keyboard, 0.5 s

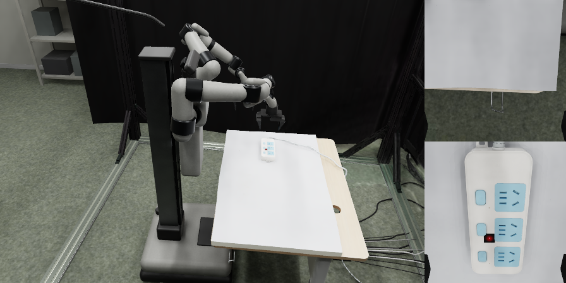R 288 934 1484, -1 100 1, 99 1 -10, 89. L 172 916 1655, -3 94 -34, -100 0 7, 88. Base. Camera 1066, 0 56 83, 100 0 0

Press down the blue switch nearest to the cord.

R> a2 f1 s1 j1
